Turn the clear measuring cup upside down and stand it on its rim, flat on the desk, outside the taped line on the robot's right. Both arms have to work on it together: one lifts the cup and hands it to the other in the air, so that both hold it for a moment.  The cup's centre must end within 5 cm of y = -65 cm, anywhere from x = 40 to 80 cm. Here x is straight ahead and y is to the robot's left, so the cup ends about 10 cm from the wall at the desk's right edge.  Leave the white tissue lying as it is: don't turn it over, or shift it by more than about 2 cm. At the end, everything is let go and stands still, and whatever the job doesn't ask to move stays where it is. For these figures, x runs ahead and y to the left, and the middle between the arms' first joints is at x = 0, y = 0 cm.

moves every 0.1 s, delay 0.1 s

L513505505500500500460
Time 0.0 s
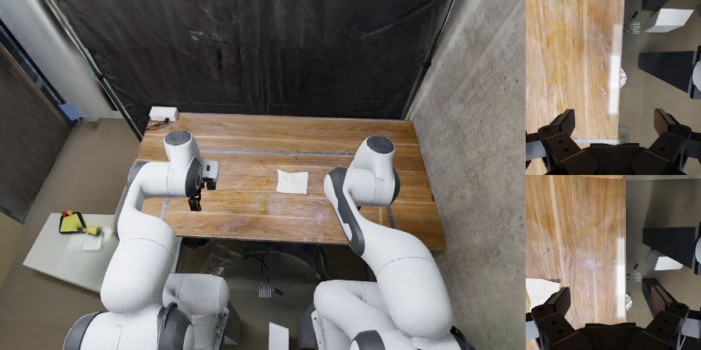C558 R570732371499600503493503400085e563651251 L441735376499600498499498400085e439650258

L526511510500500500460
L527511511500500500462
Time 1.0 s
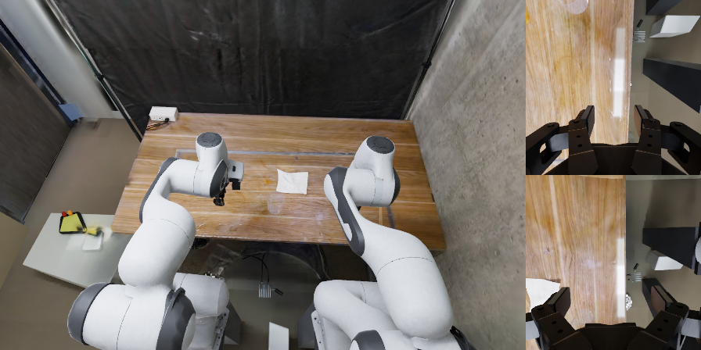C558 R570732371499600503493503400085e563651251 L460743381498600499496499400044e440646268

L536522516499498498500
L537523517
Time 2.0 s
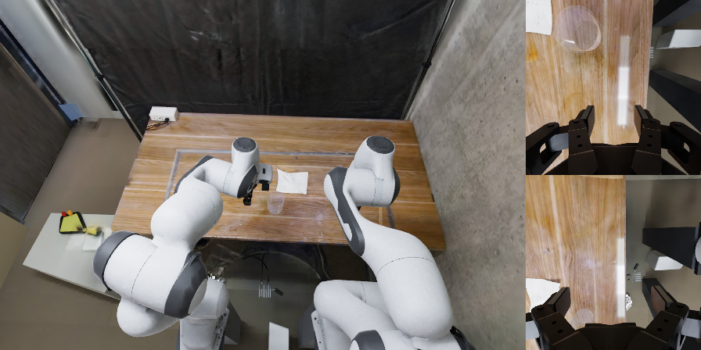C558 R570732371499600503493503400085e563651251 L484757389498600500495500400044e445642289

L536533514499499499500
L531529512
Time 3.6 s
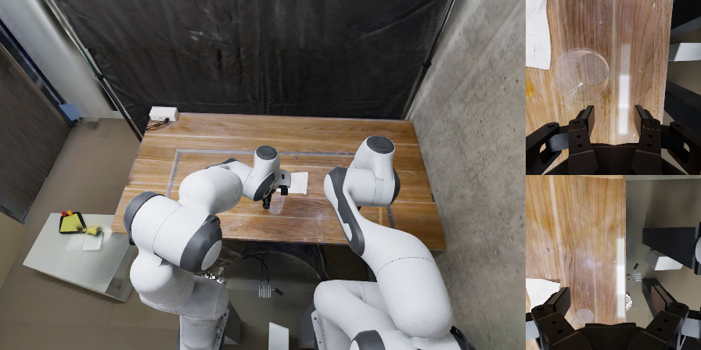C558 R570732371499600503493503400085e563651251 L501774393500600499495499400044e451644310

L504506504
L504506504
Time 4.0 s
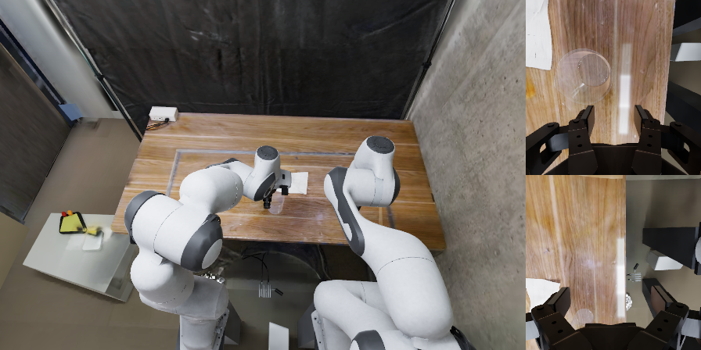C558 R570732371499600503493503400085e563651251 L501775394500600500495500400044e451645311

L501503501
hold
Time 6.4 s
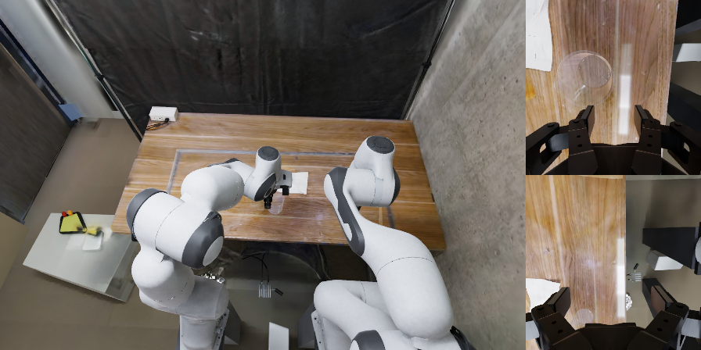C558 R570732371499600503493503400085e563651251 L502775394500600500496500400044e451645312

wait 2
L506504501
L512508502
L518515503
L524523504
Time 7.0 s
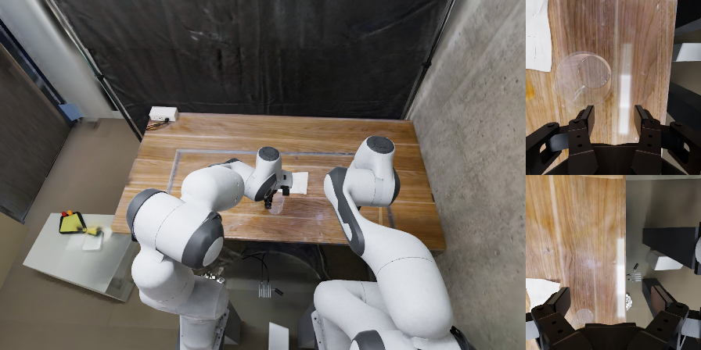C558 R570732371499600503493503400085e563651251 L502775394499600500495500400044e451645312

L524532506
L522539508
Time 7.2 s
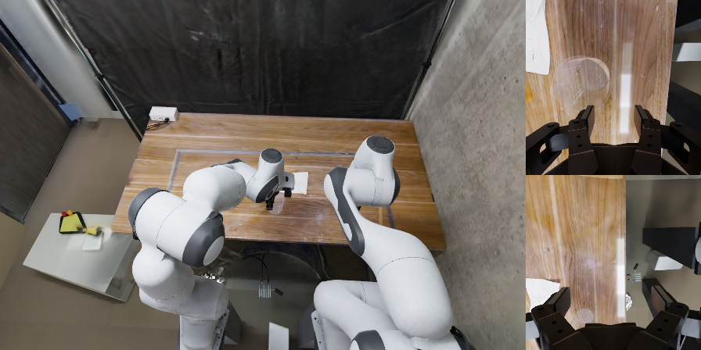C558 R570732371499600503493503400085e563651251 L504777393499600501495501400044e452645314

L517540509
L513540509
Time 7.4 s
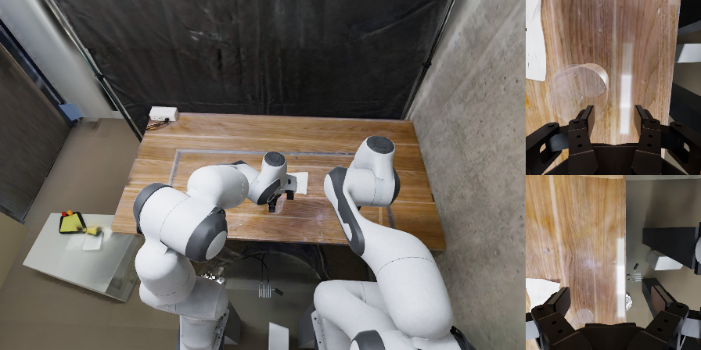C558 R570732371499600503493503400085e563651251 L506782393499600501495501400044e453647317

L510535509
L508530510
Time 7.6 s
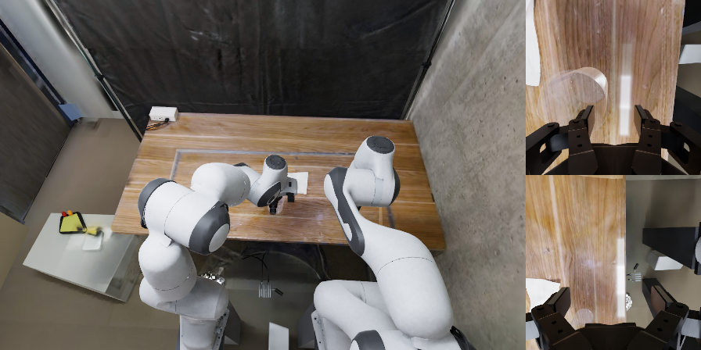C558 R570732371499600503493503400085e563651251 L507786393499600500495500400044e454648321

L508523510
L507518510
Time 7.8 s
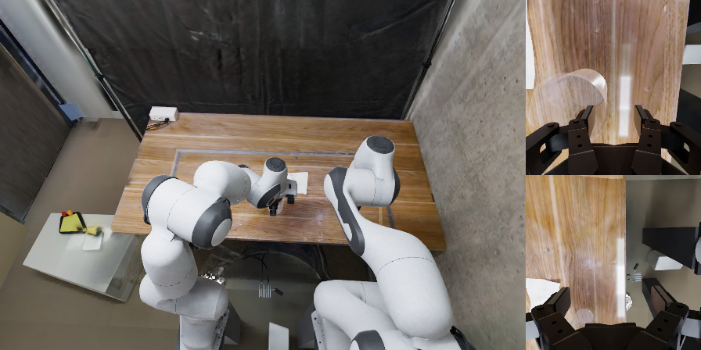C558 R570732371499600503493503400085e563651251 L507790393499600500495499400044e455649325

L507513509500499499460
L507510509501499499460
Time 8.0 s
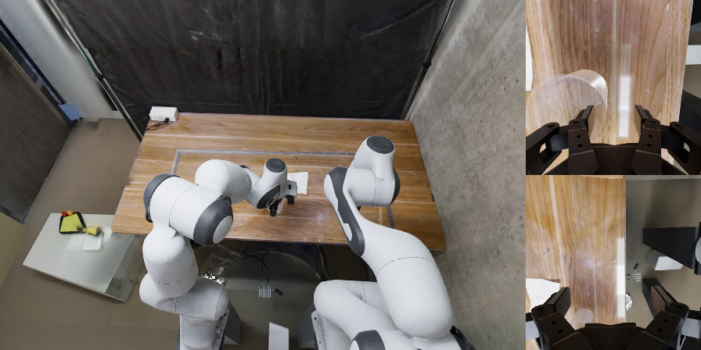C558 R570732371499600503493503400085e563651251 L507792393499600499495499400041e455650326

L507509508501499499460
L506508508501499499469
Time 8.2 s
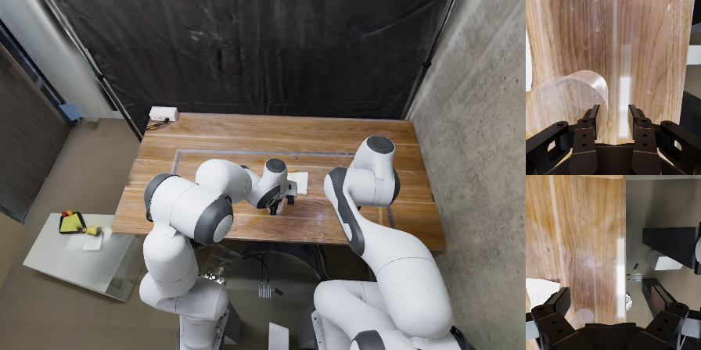C558 R570732371499600503493503400085e563651251 L508792393499600500495500400021e455650326

L506508507500499499479
L505508507500499499488
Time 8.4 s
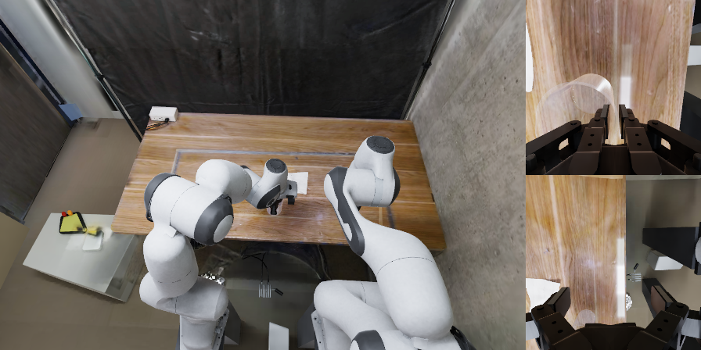C558 R570732371499600503493503400085e563651251 L508791394500600501495501400005e455650326

L504509505499499500495
L503509504499499500495
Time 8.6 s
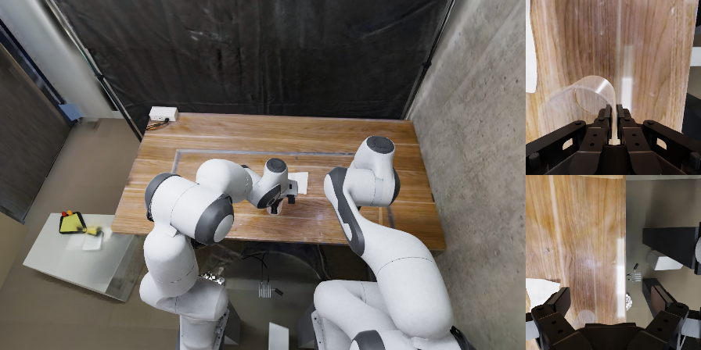C558 R570732371499600503493503400085e563651251 L508791394500600501496501400005e455650326

L502509502499500500495
L501509500
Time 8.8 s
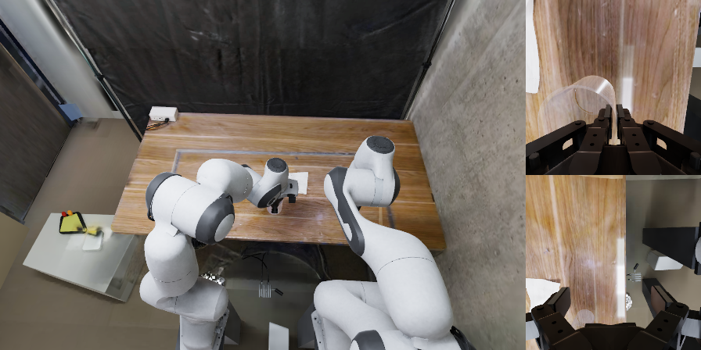C558 R570732371499600503493503400085e563651251 L509792395500600501496501400005e456651327

L501509500
L501509499
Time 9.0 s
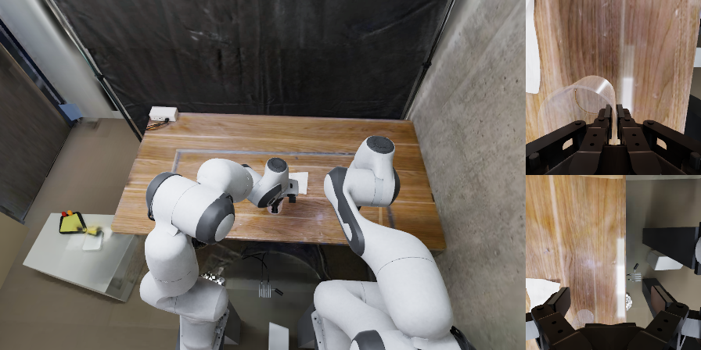C558 R570732372498600503493503400085e564651251 L509792395500600501496501400005e456651327

L501508499
R500504504500500507500 L501500499498500495495
R501508509500500513500 L502491499498500490495
R500513514501499521500 L504481499498500481495
R500518518501499526500 L504471498499501475495
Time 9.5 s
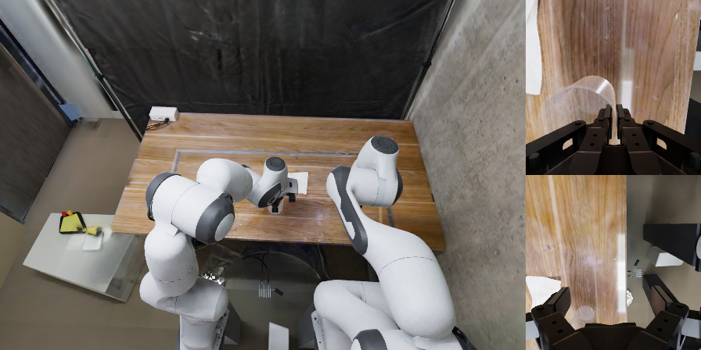C558 R570733373491599504492504400085e565651252 L511791396507600499497499400005e455651327

R498521521500499529500 L501464496500502472495
R497522522500498529500 L498460496502502472495
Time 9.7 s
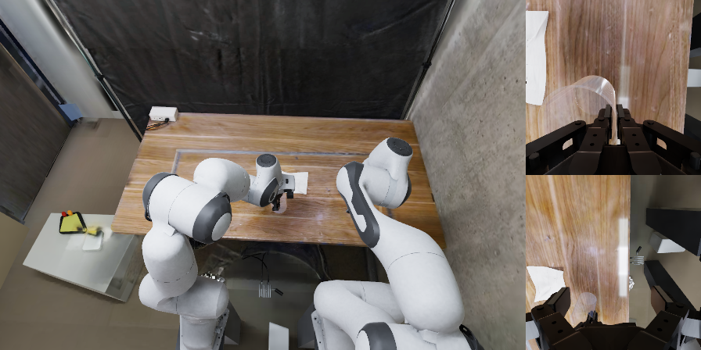C558 R571734374480598505492504400085e567650254 L512789396518598497498497400005e454650326

R495521524500498529500 L500459494503502473495
R495519525500498529500 L503460492503502473495
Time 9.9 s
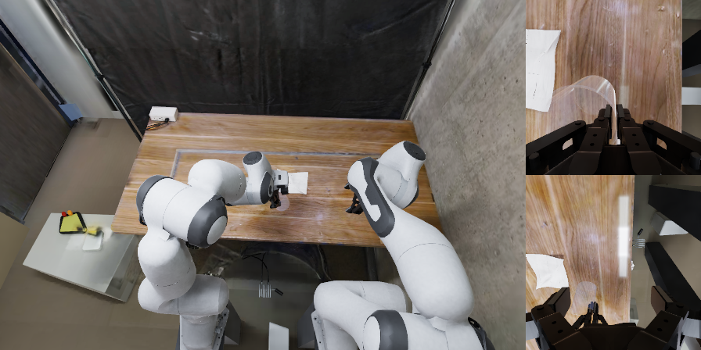C558 R570738376462592506492503400085e571648259 L513783397535593498499498400005e451648322

R495518526500498528500 L507462490502503472495
R495519526500498528500 L510463491502503471495
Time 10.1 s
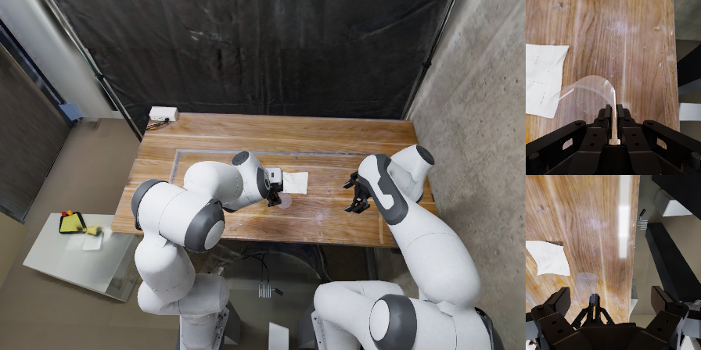C558 R570740379452588507491503400085e573646263 L513779397545590498499498400005e451647320

R494519526500498528500 L513464492503503470495
R494518525500497528500 L515465493503503470495
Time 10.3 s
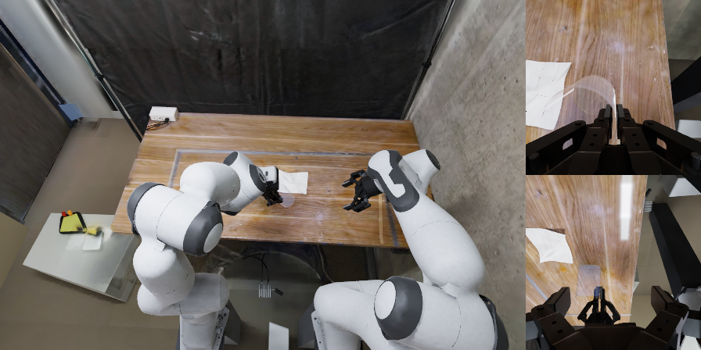C558 R569742382441580508490503401085e576645270 L515775396556582497499497400005e450646318

R494518525500497528500 L517466494503503469495
R494519525500497528500 L519467495503502469495
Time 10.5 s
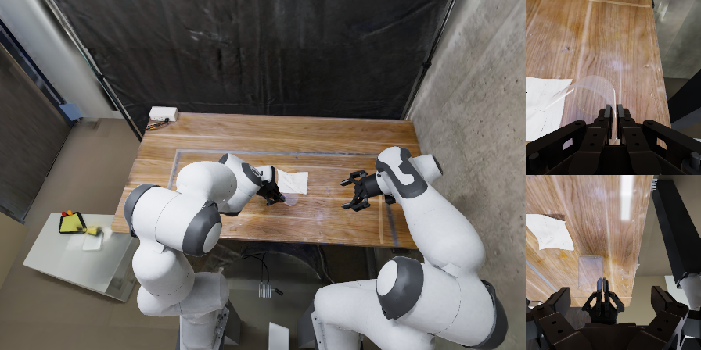C558 R567744385427568509490503401085e578643281 L518771395570571496498497400005e448646317

R494520526500497528500 L521468497504501468495
R494521526500497528500 L522471498504501468495
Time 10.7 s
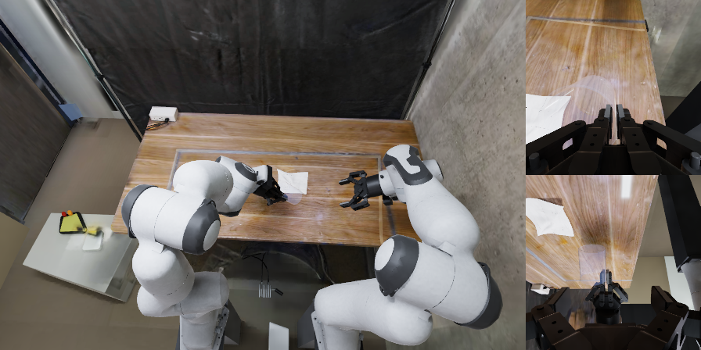C558 R566746387420559509490502401085e578643288 L520768395577564495497496400005e448646318

R493523527501497527500 L525474499504501467495
R493524527501497527500 L526477501503500467495
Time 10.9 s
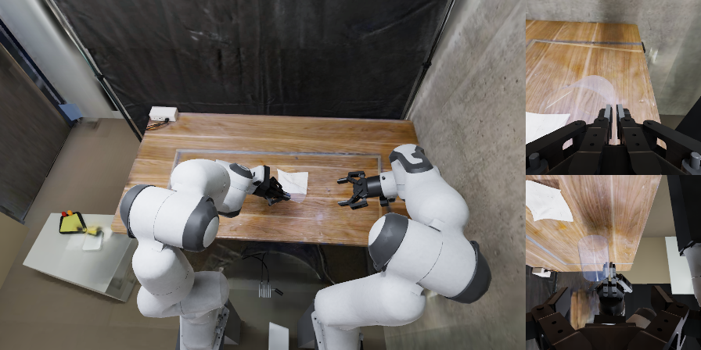C558 R565747389412547509490501400085e577644300 L523765394585552495496497400005e447646319

R493524526501497526500 L526479503503499468495
R495523523501497524500 L525480506504499470495
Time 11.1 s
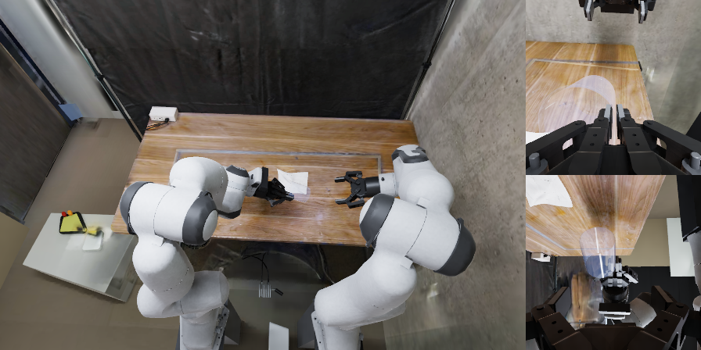C558 R563750393405532509491500400085e575647316 L527763392593537494495496400005e445648324

R497521520502498520500 L522481508505498473495
R498517517502498517500 L519482510505498477495
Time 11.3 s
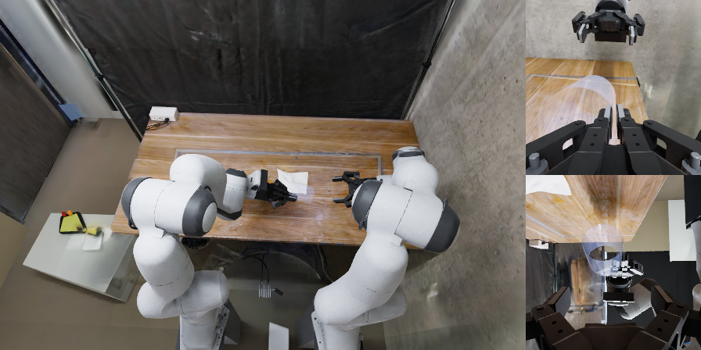C558 R562753395403522508492499400085e574652326 L530762392596526493494495400005e444650329

R498512515502499515500 L516483511505498480495
R498507513502499513500 L514482511505497482495
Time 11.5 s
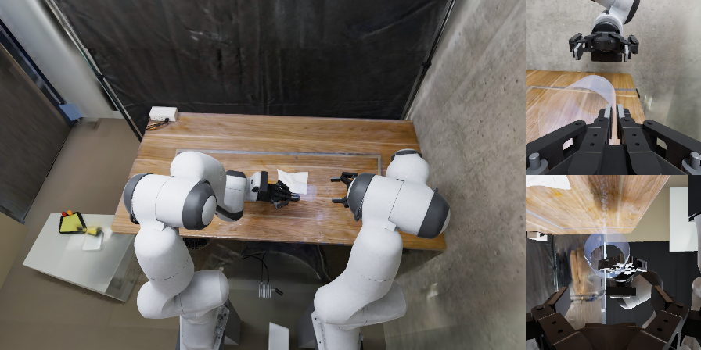C558 R561755397401515507492499400085e575656333 L532762391598519493494496400005e444652333

R499505512502499512500 L513482511505497483495
R498504511502499512500 L512482510505497484495
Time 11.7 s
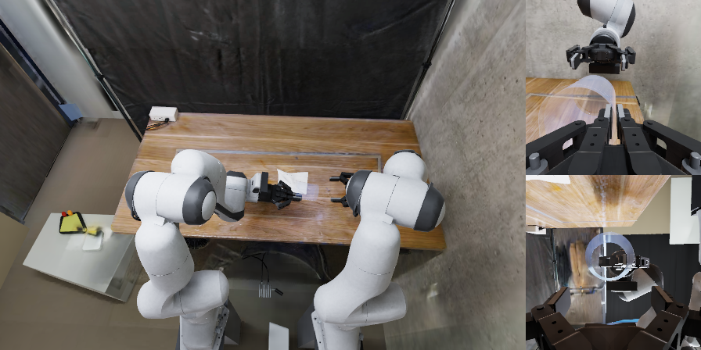C558 R561756398401511507493499400085e575658336 L534761392599515493494496400005e443653335

R498505511502500512500 L512482510505497484495
R499504509502500509500 L509483510505497487495
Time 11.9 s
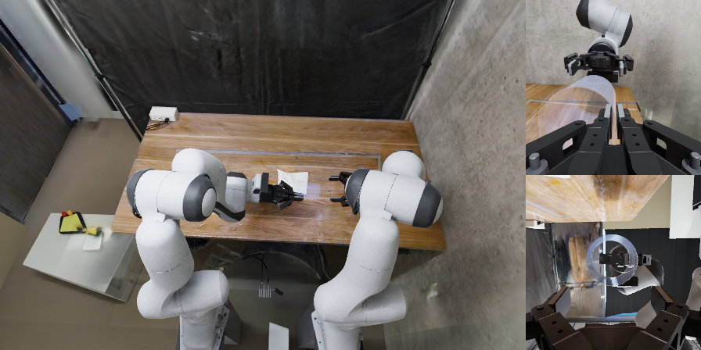C558 R560756399400506507493499400085e576661340 L535761392599509493493496400005e443655338

R501504506502500507500 L506484510505496489495
R502501505502500505500 L504484510505496491495
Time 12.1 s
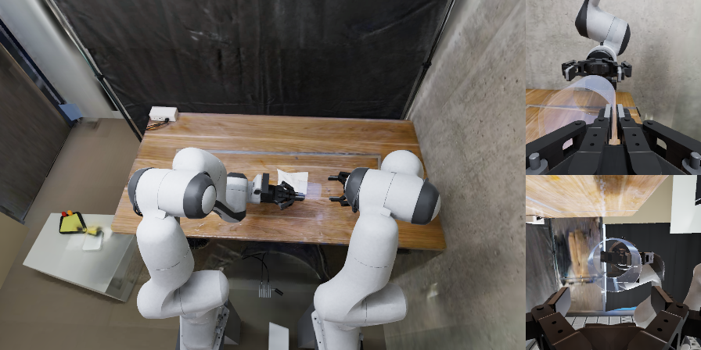C558 R560757400400503507493499400085e576662342 L536761392600507493493496400005e442656339

R502499504502500504500 L503483509505496492495
R502498504502500504500 L502483508505497493495
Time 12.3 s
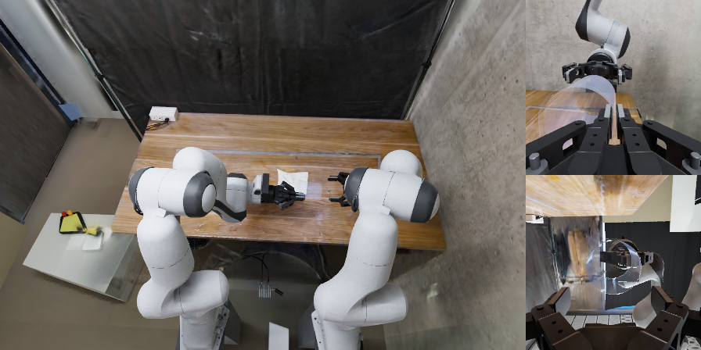C558 R560757400400503507493499400085e576663342 L536761392600506493493496400005e442657340

R501498504502500503500 L502483508505497493495
R501500503501501503500 L501486507504497495495
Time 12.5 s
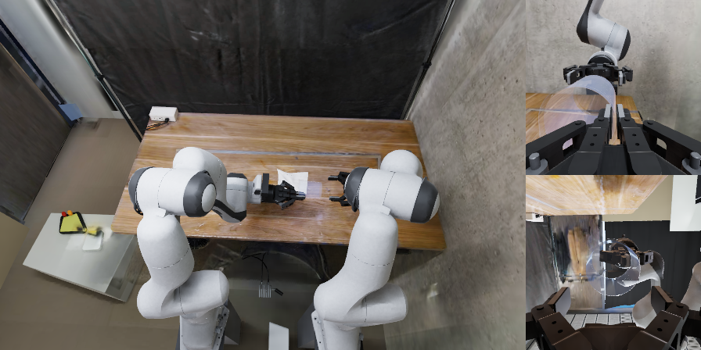C558 R560757400400501507493500400085e577663343 L537759393600503494494498400005e442657340

R501501502 L501491504503498497495
L501496501
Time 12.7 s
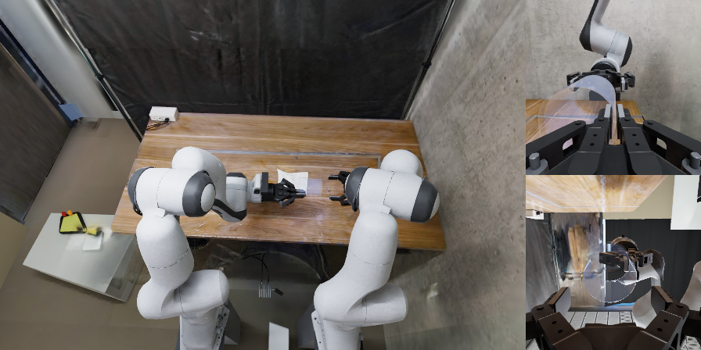C558 R560757401400500507493500400085e577664343 L537757394600501496496500400005e441657340

L501498499
hold
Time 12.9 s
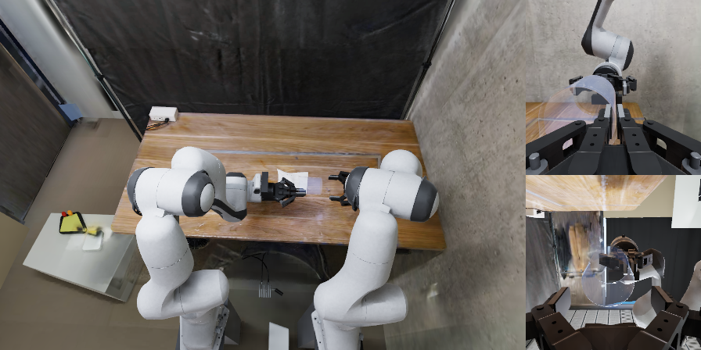C558 R560757401400500507493500400085e577665344 L537757395600500496496501400005e441657340

hold
hold
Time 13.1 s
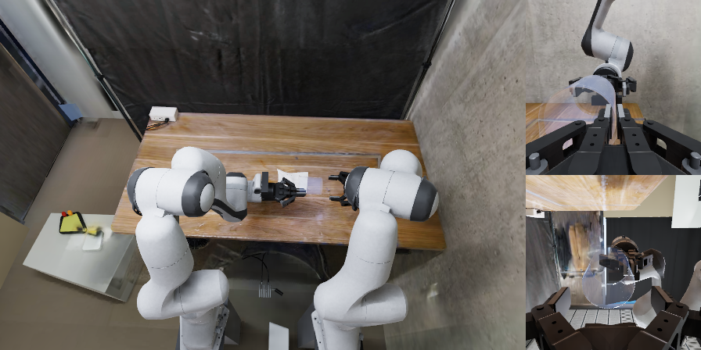C558 R560757401400499507493500400085e577665344 L537757394600500496496501400005e441657340

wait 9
R489500501
R480502502
R480502502
R477503501
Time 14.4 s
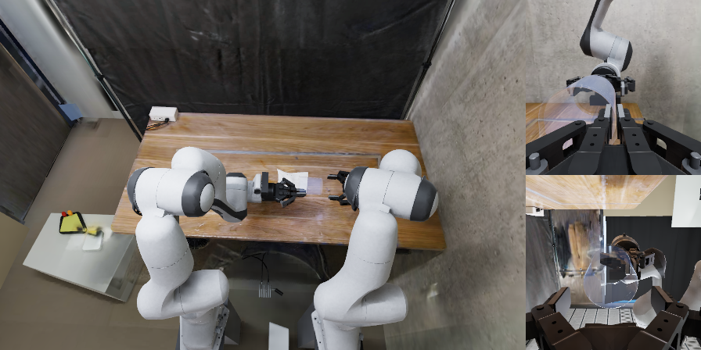C558 R558757401400498507493500400085e576665344 L537757394600500496496500400005e441657340

R478504500
R479503500
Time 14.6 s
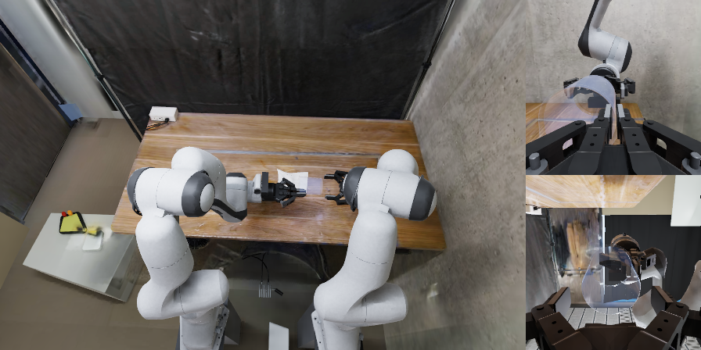C558 R555757402400498506494500400085e575664344 L537757394600500496496500400005e441657340

R482502500
R484502500
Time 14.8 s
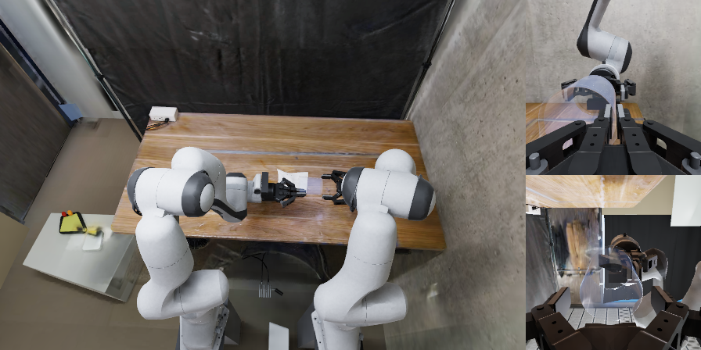C558 R553757402400498506494501400085e575664344 L537757394600500496496501400005e441657340

R486502500
R490503500
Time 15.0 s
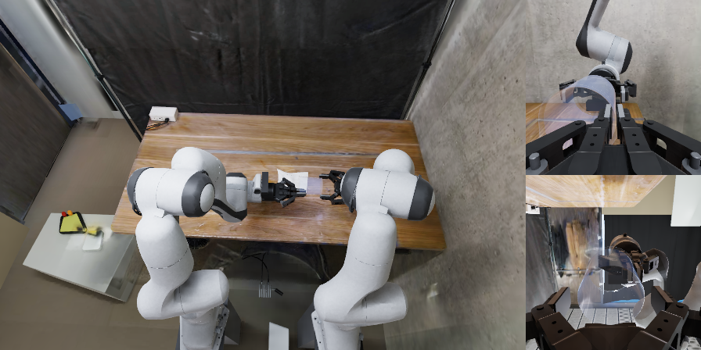C558 R550757402400498506494501400085e574663343 L537757394600500496496501400005e441656340

R490503500
R490503500
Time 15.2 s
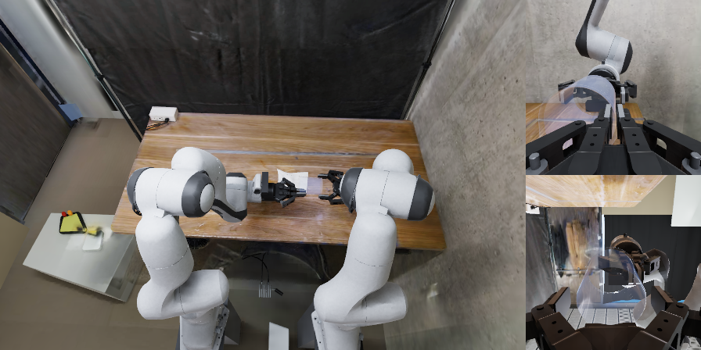C558 R549757402400498506494501400085e573663343 L537756394600500496496501400005e441656340

R489503500
R491503500499501498460
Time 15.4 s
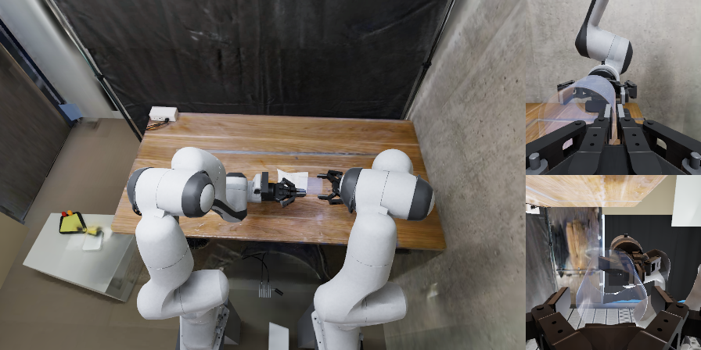C558 R548757402400498506494501400085e573663343 L537756394600500496496501400005e441656340

R493503500499501498460
R495503500499501498460
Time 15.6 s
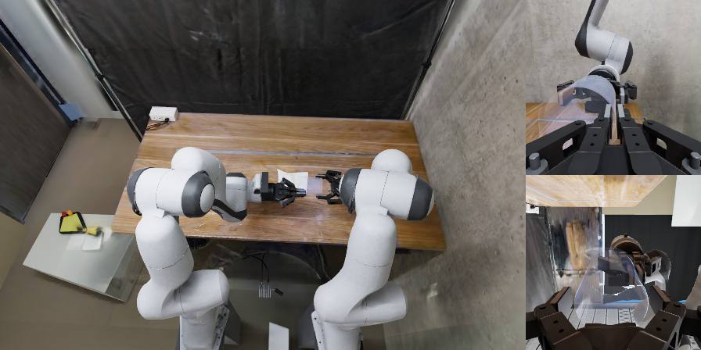C558 R547757402400498506494501400077e573663342 L537757394600500496496501400005e441656340

R497503500499501497460
R497503500499501498460
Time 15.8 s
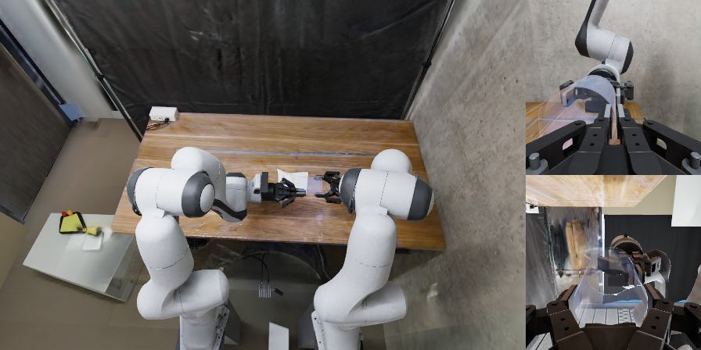C558 R547757402400498506494501400066e573663342 L537757394600500496496500400005e441656340

R497503500499501498460
R497502500499501498460
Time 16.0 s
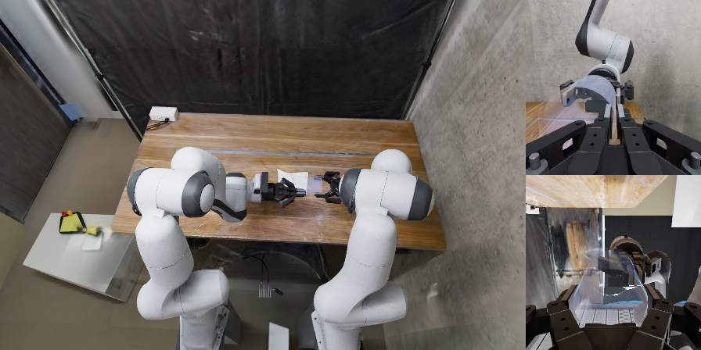C558 R547757402400499507493501400066e573662342 L537757394600500496496500400005e441656340

R497502500
R498502500
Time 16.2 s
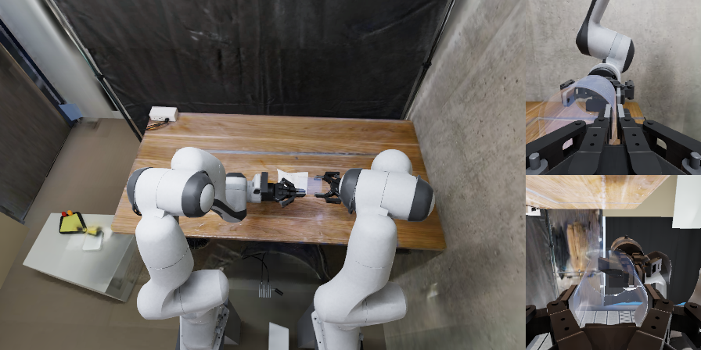C558 R547757402400499507493501400066e573662341 L537757394600501497497500400005e441656340

R498501500 L502499499
R498501500 L502499499
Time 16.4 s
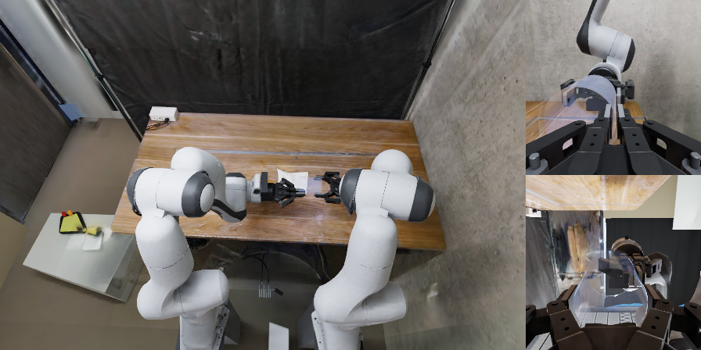C558 R547757402400500507493501400066e573661341 L536757394600501497497500400005e441656340

R498501500 L502499499
L502499499
L502499499
L502499499
L502499499
L502499499
L502499499
L502499499
L502498499500501499531
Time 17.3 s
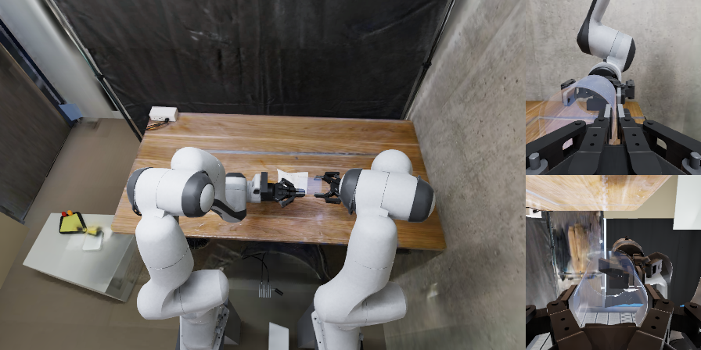C558 R547758402400500507493501400066e573661341 L536757394600501497497500400005e441656340

L502498499500501499531
L502498499500501499529
